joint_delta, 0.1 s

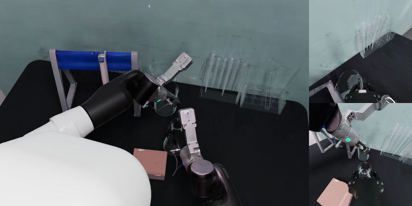R joints 14 21 -31 -102 28 35 -9, 525 -26 125, 80 44 -42, 48 -88 0, 39. L joints -65 8 61 -49 -52 49 4, 667 18 102, 59 -27 -76, -52 -85 -11, 12. Camera -31 -109 983, 59 17 -79, 28 -96 0

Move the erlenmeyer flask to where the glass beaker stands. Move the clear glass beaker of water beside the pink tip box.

R500500500500500500500482 L501501500497499500502488
